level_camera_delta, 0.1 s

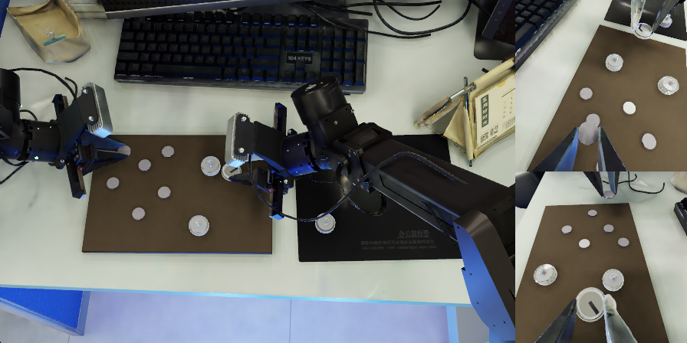R -52 787 334, -82 57 5, 6 0 100, 26. L -237 781 364, 75 64 19, 30 -7 -95, 18. Camera 861, -3 92 39, 100 3 0

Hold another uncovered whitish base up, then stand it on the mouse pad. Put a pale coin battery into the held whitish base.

R492499491499495501490 L537483494507511495493
